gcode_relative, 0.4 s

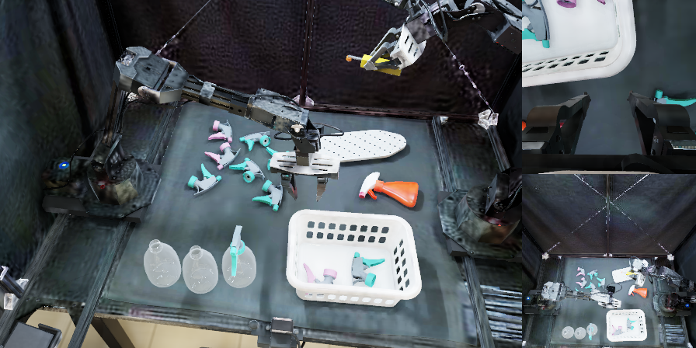R 104 -130 407, 23 68 -70, -95 32 0, 19. L -46 -28 133, -2 -15 -99, 13 98 -15, 42. Camera -669 -1 900, 66 9 -75, 13 -99 0

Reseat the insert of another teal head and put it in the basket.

T1 G91 G1 X0.0 Y0.0 Z0.0 A0.0 B0.0 C0.0 S0.0
T2 G91 G1 X45.1 Y41.8 Z-13.3 A4.5 B-2.4 C34.1 S44.0
